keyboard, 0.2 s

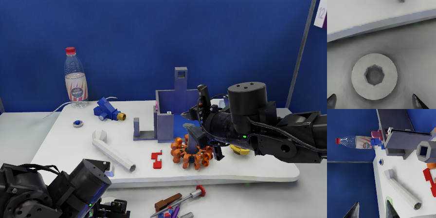R 54 308 510, -59 28 76, 27 95 -15, 26. L -141 471 398, 13 72 69, 98 0 -19, 78. Camera 465, 0 48 88, 100 0 0

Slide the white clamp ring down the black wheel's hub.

R> a7 r9 s1 i8 q1 l2
